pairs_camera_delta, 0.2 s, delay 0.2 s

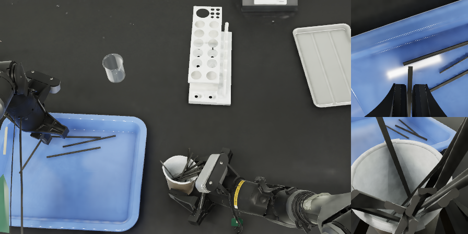R 17 127 865, -80 -14 58, 45 -78 43, 54. L -291 41 924, 4 49 87, 91 34 -23, 3. Camera 862, -4 -48 -87

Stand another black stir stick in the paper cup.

R: position x=+0 y=+0 z=+0 grip=-1 | L: position x=-2 y=-10 z=-12 rotation rx=+1.4 ry=-0.2 rz=-0.5 grip=-2
